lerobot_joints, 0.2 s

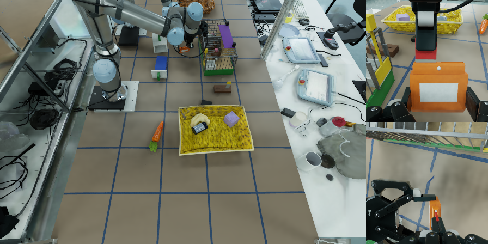R joints 94 -85 111 -113 -67 -12, 455 -99 192, -9 40 -91, 23 -88 -41, 3. L joints -102 -122 -132 27 35 41, 433 -73 132, 22 -88 -42, -97 -25 0, 66. Camera 428 -1120 979, 0 50 -87, 100 0 0
{"right_j1.pos": 93.9, "right_j2.pos": -85.0, "right_j3.pos": 110.8, "right_j4.pos": -112.6, "right_j5.pos": -66.5, "right_j6.pos": -11.7, "right_grip.pos": 3, "left_j1.pos": -102.0, "left_j2.pos": -122.4, "left_j3.pos": -131.6, "left_j4.pos": 27.2, "left_j5.pos": 35.3, "left_j6.pos": 41.1, "left_grip.pos": 76}

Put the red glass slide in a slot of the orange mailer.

{"right_j1.pos": 94.3, "right_j2.pos": -84.3, "right_j3.pos": 111.5, "right_j4.pos": -114.1, "right_j5.pos": -66.5, "right_j6.pos": -11.2, "right_grip.pos": 0, "left_j1.pos": -102.0, "left_j2.pos": -122.4, "left_j3.pos": -131.6, "left_j4.pos": 27.2, "left_j5.pos": 35.3, "left_j6.pos": 41.1, "left_grip.pos": 30}
